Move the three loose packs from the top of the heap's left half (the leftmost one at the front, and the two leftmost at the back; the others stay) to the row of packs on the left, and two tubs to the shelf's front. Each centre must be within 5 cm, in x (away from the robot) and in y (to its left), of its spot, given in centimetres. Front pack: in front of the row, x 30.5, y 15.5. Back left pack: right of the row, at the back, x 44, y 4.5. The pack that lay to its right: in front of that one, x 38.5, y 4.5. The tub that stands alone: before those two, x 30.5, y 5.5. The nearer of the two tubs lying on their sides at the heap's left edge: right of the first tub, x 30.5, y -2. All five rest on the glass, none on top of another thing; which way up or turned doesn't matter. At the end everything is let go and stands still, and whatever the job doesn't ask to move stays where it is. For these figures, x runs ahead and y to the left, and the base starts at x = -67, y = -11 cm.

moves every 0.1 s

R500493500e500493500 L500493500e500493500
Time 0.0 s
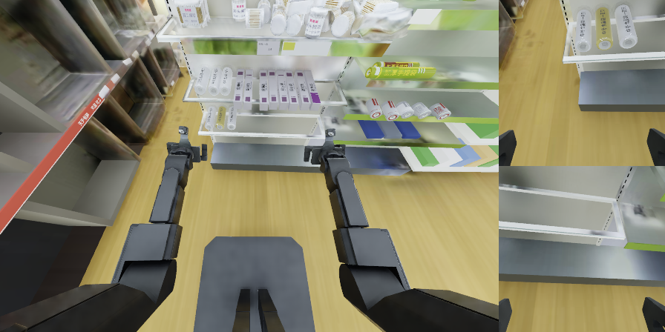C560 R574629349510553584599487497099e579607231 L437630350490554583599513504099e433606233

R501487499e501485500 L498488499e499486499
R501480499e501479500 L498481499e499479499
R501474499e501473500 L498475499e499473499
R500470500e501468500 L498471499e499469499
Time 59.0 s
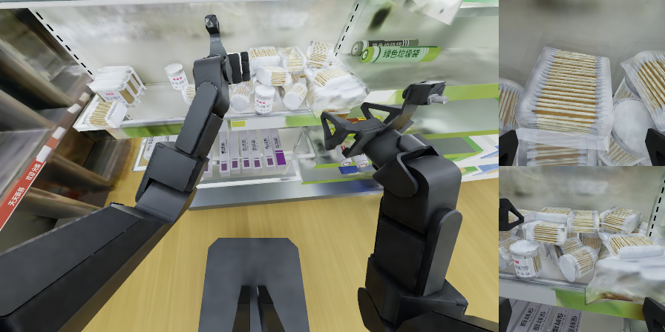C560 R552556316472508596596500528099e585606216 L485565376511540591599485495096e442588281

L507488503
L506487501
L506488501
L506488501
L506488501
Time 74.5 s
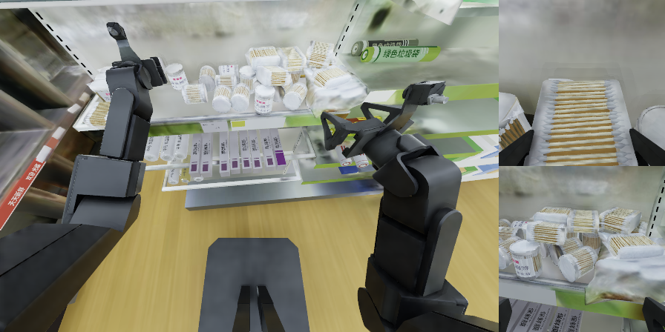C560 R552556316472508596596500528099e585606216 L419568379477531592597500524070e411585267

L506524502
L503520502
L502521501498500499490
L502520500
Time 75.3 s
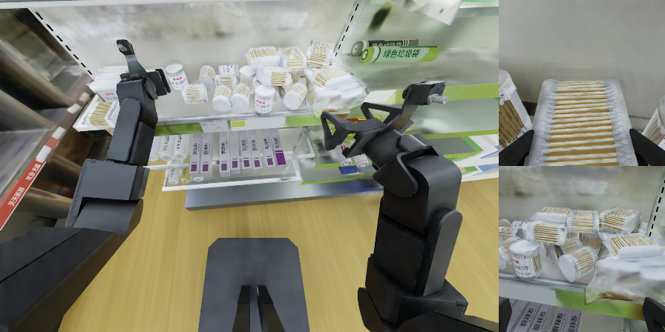C560 R552556316472508596596500528099e585606216 L417575380476531592597500525070e412587265

L503513503499500500490
L503511502
L503510502
L504509502
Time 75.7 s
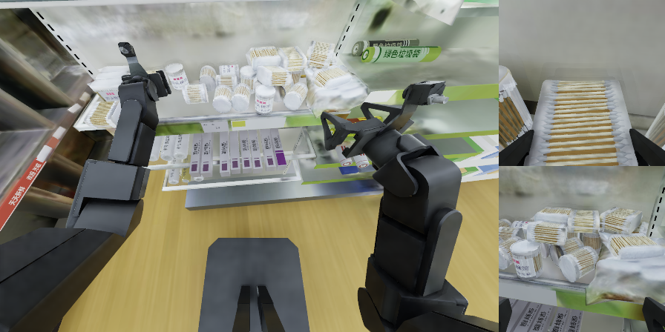C560 R552556316472508596596500528099e585606216 L417576380476530592597501525070e412587265

L504508502
L504508502
L505507502
L504507502
L505507502
L505508502
L505508502
L505507502
L505507502
L505508502
L505508502
L505507502
L505507502
L505508502
L502505501498500499514
L500503501498500499512
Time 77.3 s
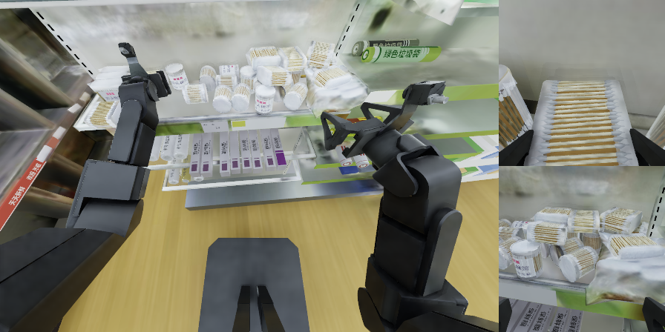C560 R552556316472508596596500528099e585606216 L416577380476531592597501525074e412587265

L501493495501500500511
L504483488503500500500
L509469480507501501500
L509462475509501503500
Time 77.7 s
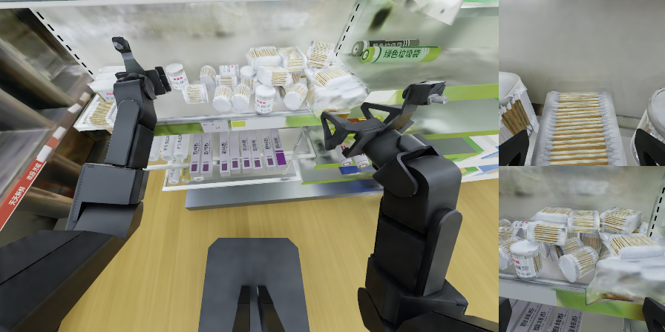C560 R552556316472508596596500528099e585606216 L418570376476527593597499525080e412588263

L515463477508505503500
L523464481507510502500
L531475491504515502500
L533486498502518502500
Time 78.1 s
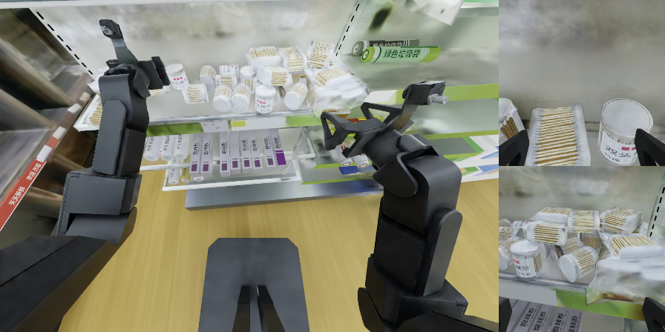C560 R552556316472508596596500528099e585606216 L427560371490520598599500510080e409587261

L532495504500518501500
L533495506499518502500
L534496507499518502500
L531493509499518502500
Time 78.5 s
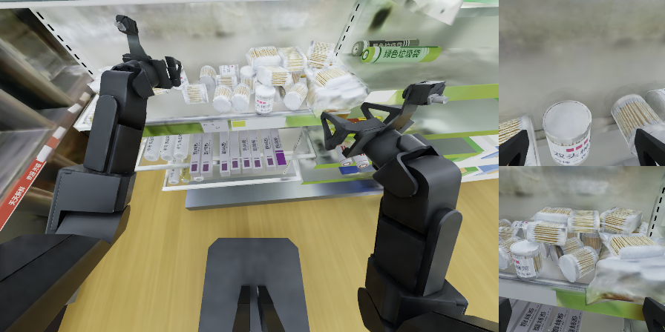C560 R552556316472508596596500528099e585606216 L441558372517520597598501483080e406585262

L528498510498517501500
L528500511498517502500
L529501511498517502500
L528500511498517502500
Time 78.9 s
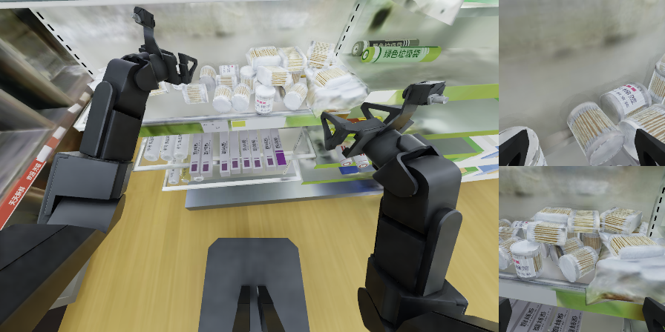C560 R552556316472508596596500528099e585606216 L455557374542521588590502457080e405580268

L528500511498517501500
L527501511497516501500
L528502511497516502500
L530501511498517502500
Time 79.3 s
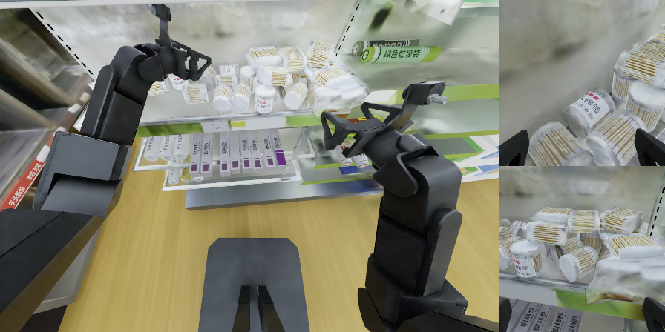C560 R552556316472508596596500528099e585606216 L466556376562523575576504436080e405573276

L532501512497518501500
L532501513497517500500
L536502513497517500500e521481532
L538503511496518500500
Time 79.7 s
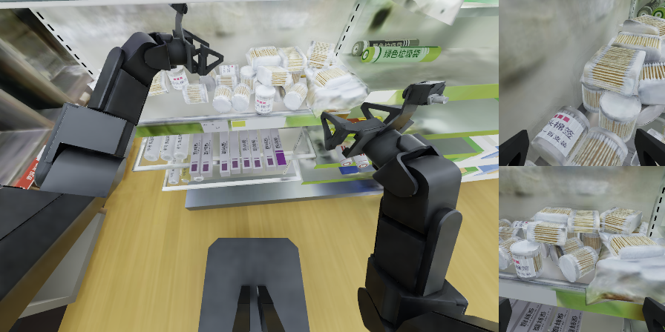C560 R552556316472508596596500528099e585606216 L478555378579525556557504418080e409565286

L538501512496518500500
L535501513497517501500
L536501513496516500500
L538503513495516500500
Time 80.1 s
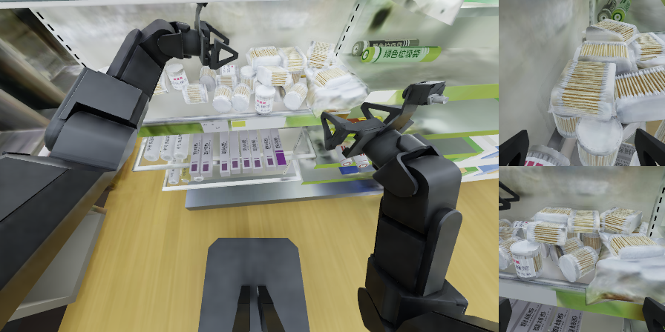C560 R552556316472508596596500528099e585606216 L489554381589527536537504407080e417555297

L539504514496511500500
L536505517496505502500
L532506511497503501500
L529506510497501502500
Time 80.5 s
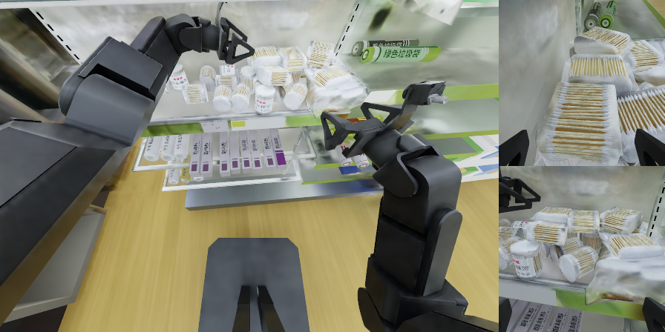C560 R552556316472508596596500528099e585606216 L502554386593526526526502403080e430544306

L523503506
L519502504
L512501502
L508502500
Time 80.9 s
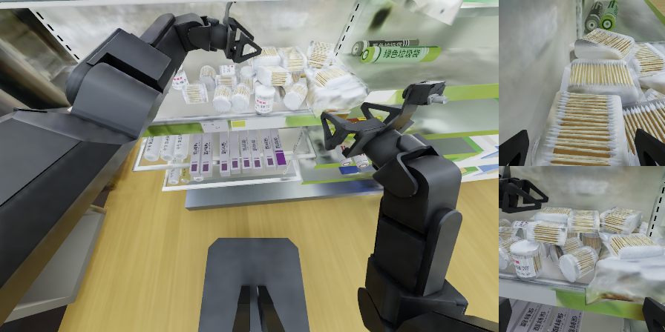C560 R552556316472508596596500528099e585606216 L507554388593527525526500403080e435540309

L506501499
L506501499
L506500499
L506501499
L506500499
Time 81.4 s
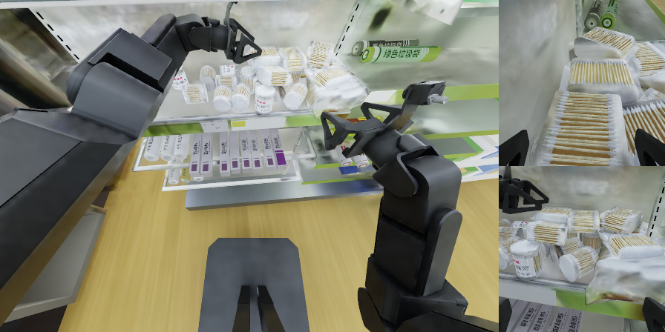C560 R552556316472508596596500528099e585606216 L508555388593528525526500403080e435540309

L505499500
L502499500
hold
hold
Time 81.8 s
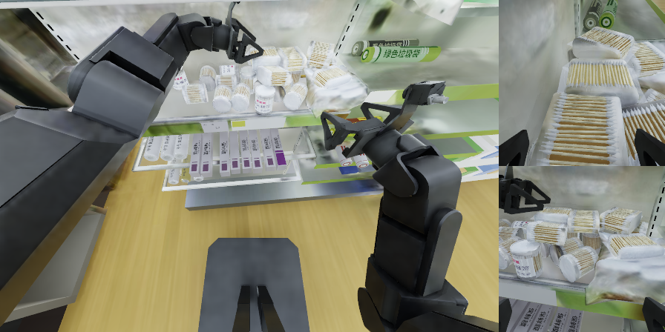C560 R552556316472508596596500528099e585606216 L509555387593528524525501403080e436540309

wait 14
L499501500500500501510
L499504500500500502510
L499508501499500503506
L498510501499500504500
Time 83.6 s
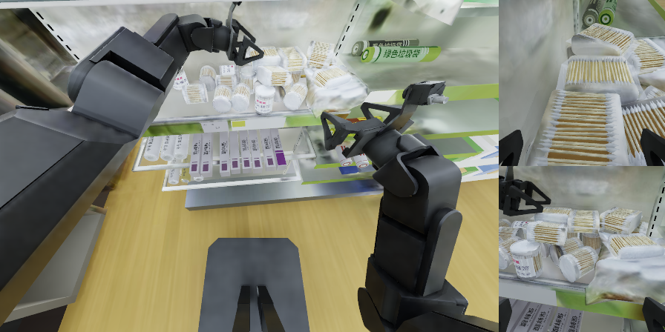C560 R552556316472508596596500528099e585606216 L509556387592530524525501403089e436539309

L499510501499500504500
L500508501499500504500
L501504501499500503500
L502504501499500503500
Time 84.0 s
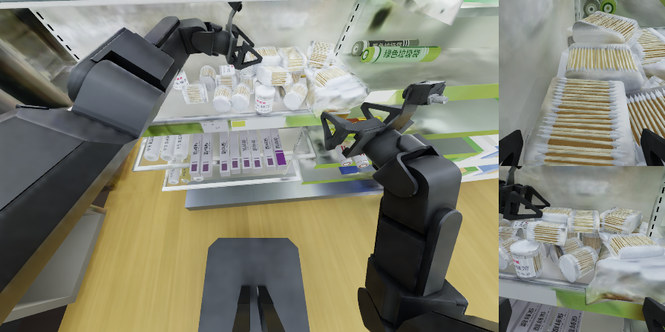C560 R552556316472508596596500528099e585606216 L508559387591533524525500403089e437539309

L502506500499501504500
L502508500499501504500
L502503501
L502501501
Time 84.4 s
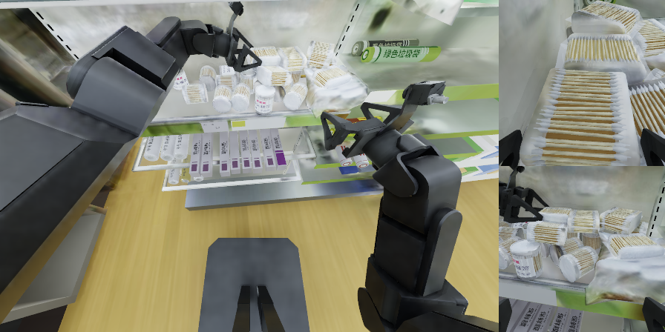C560 R552556316472508596596500528099e585606216 L508562387590536523525500403089e437538310

L503499501
L503499501
L503499500
L503499500
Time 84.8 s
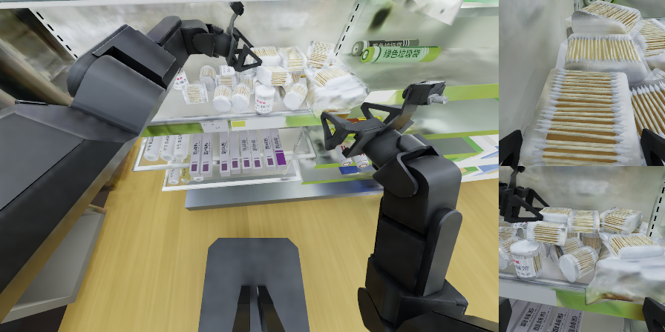C560 R552556316472508596596500528099e585606216 L508562388590536523525500403089e438538310

L502499500
hold
hold
hold
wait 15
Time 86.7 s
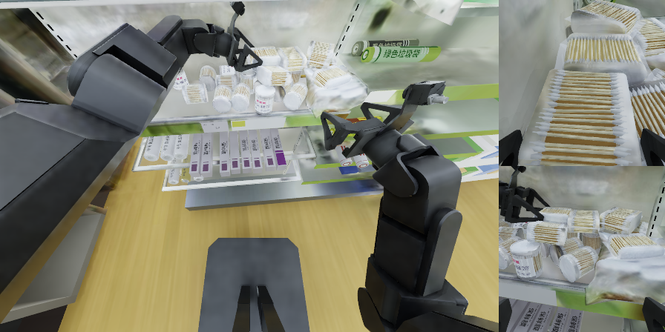C560 R552556316472508596596500528099e585606216 L508562388590537523525500403089e438537310

L500499500500500500460
L500499500500500500460
L500499500500500501460
L500499500500500500460
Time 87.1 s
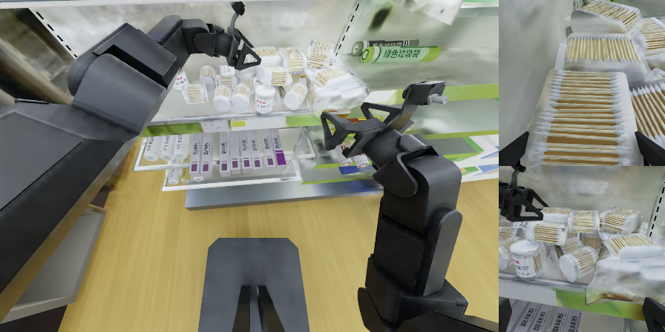C560 R552556316472508596596500528099e585606216 L508562388590537523524501403071e438537310

L500498500500500500460
L500499500500500500460
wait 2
L494489498501498497490
L488478497502497494490
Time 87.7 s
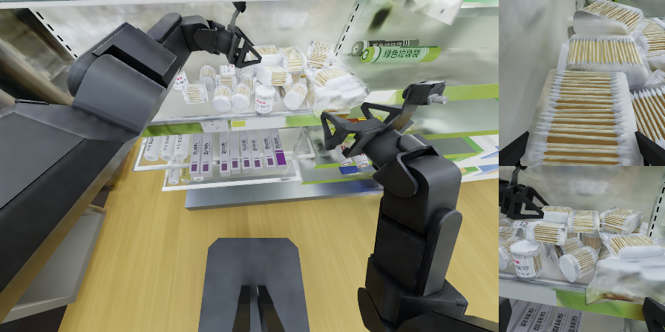C560 R552556316472508596596500528099e585606216 L509559387590537524525500403071e437540309

L479478490505492493490
L465490490504484496490
L465494480505484496490
L470490478505484496490
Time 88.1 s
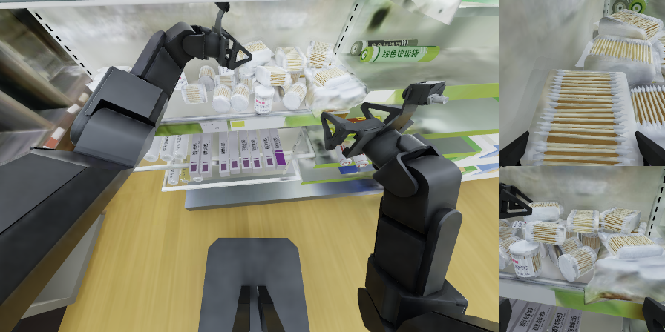C560 R552556316472508596596500528099e585606216 L498559386583533544547499412071e425558299

L474484478507485497490
L474484479507484498490
L471488480506483499490
L471491479505484499490
